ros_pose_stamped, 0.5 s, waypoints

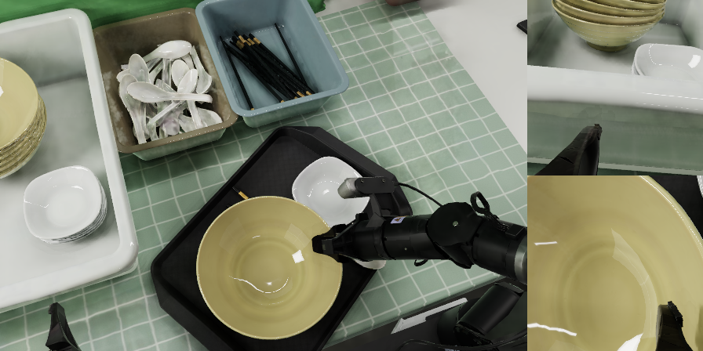R 185 -142 75, 38 52 -77, 5 -84 -54, 32. L 182 299 148, 97 1 -25, 3 -100 8, 100. Camera 7 21 749, 43 -14 -89, -31 -95 0
right_pose: {position: {x: 0.1855, y: -0.1419, z: 0.0749}, orientation: {x: -0.940, y: 0.029, z: -0.193, w: 0.281}}
right_gripper: {position: 0.0319}
left_pose: {position: {x: 0.1818, y: 0.2994, z: 0.1476}, orientation: {x: 0.791, y: 0.035, z: 0.610, w: 0.021}}
left_gripper: {position: 0.0998}

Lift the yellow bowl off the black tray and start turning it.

right_pose: {position: {x: 0.1850, y: -0.1429, z: 0.0735}, orientation: {x: -0.940, y: 0.029, z: -0.193, w: 0.279}}
right_gripper: {position: 0.0276}
